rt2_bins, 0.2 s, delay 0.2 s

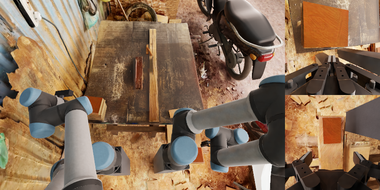R 64 -442 -109, 1 21 -98, 7 98 21, 85. L 223 313 164, 10 -38 -92, -16 -92 37, 1. Camera -100 9 947, 47 -3 -88, -5 -100 1

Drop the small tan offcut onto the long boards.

0 144 128 162 125 128 114 40 128 128 128 128 128 128 255
